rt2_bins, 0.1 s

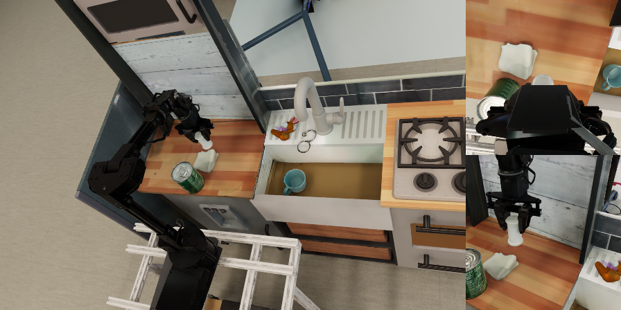R 281 56 134, -1 -1 -100, 27 -96 0, 28. Camera -152 -516 860, 41 49 -77, 31 -87 -38

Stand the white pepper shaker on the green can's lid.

0 119 134 128 128 128 127 145
